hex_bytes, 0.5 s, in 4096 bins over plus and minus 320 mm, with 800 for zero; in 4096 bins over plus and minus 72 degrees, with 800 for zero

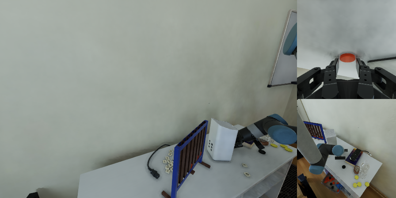R 483 482 635, -65 71 28, -40 0 -92, 35. Camera 503, 0 28 96, 100 0 0

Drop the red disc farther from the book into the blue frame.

8017FD7F88048017FEFF5
